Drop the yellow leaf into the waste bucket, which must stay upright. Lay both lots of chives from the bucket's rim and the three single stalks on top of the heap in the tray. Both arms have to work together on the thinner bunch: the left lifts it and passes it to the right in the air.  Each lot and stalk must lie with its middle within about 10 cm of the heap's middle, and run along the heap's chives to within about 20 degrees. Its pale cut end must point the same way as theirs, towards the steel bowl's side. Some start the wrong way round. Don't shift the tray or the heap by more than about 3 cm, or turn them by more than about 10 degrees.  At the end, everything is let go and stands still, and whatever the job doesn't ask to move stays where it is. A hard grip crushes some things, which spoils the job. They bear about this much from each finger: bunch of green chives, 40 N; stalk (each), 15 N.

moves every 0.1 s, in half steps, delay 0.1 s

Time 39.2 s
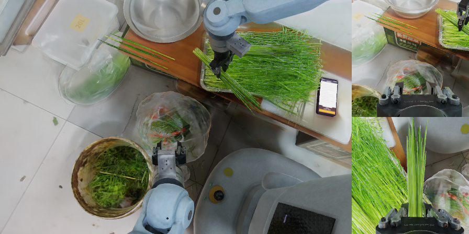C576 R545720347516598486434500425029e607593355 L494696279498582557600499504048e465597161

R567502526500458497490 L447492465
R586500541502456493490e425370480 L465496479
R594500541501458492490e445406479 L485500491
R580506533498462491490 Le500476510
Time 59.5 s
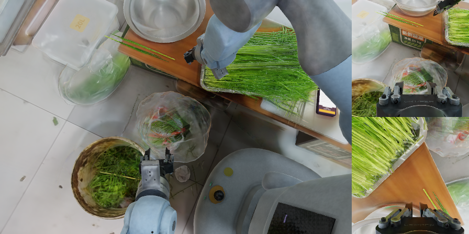C576 R507729375468586541427505432015e531577324 L487695275498582557600500504049e466585160

R464536513508460501500e503546523
R462538517507464502500
R465544517505466503500
R468540520505472503500
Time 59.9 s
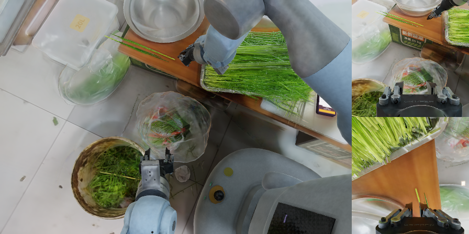C576 R500736376458584535445507417015e530585326 L487695275498582557600500504049e466585160

R476534519506478501500
R486518514504488502500e515522522
R489516512501492502500e520516525
R489516512501494502500
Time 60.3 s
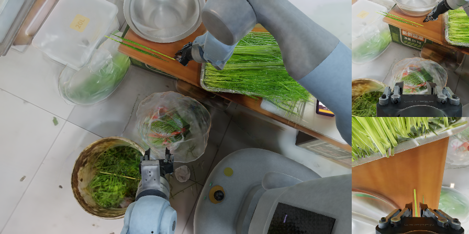C576 R498741379454583532454509412015e530592328 L487695275498582557600500504049e466585160

R488518507501492502500
R491516505501494502500
R491514507501494502500
R491512507501494502500e515514516
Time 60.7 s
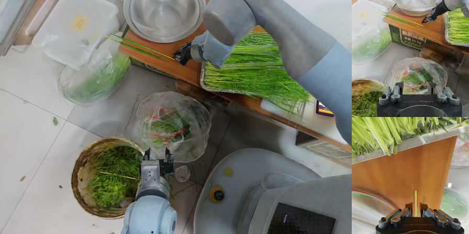C576 R495745380452582531459510409015e531596330 L487695275498582557600500504049e466585160

R492512506e516512518
R493512508501496502500
R494508502
R498504504
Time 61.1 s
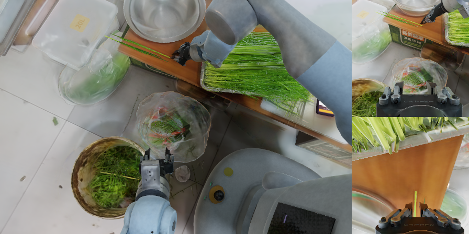C576 R494747381451582530461510409015e533598331 L487695275498582557600500504049e466585160

hold
hold
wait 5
R500506500
R498512501
